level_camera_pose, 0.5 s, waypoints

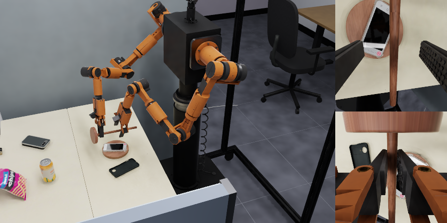R -350 1175 1507, 2 93 -37, -50 33 80, 11. L -263 1184 1549, -29 93 23, -41 -34 85, 70. Base. Camera 1319, 0 56 83, 100 0 0
R413794627502593463450533580011 L434796637471593523459466585070 B500500500

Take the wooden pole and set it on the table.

R412794627502593464450533580000 L434796638471593523459466585062 B500500501
